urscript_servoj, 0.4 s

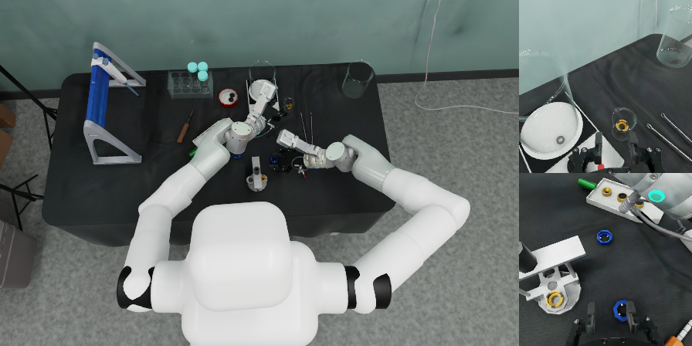R joints 70 52 -105 -92 57 7 24, 432 -74 51, 23 72 -65, 95 -30 0, 38. L joints -43 7 56 -62 -46 25 8, 626 -81 79, 72 -50 -48, -56 -83 1, 32. Camera -42 -16 1229, 34 0 -94, 0 -100 0
servoj([1.2195, 0.9106, -1.8378, -1.6017, 1.0025, 0.1301, 0.4210]) # right
rq_move(118) # right
servoj([-0.7592, 0.1210, 0.9827, -1.0840, -0.8066, 0.4380, 0.1444]) # left
rq_move(139) # left

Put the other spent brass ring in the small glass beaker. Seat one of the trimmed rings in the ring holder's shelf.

servoj([1.1976, 1.0333, -1.8331, -1.9482, 1.0492, 0.2473, 0.1508]) # right
rq_move(133) # right
servoj([-0.6407, 0.4630, 0.9479, -1.4263, -0.8888, 0.5517, 0.1135]) # left
rq_move(136) # left
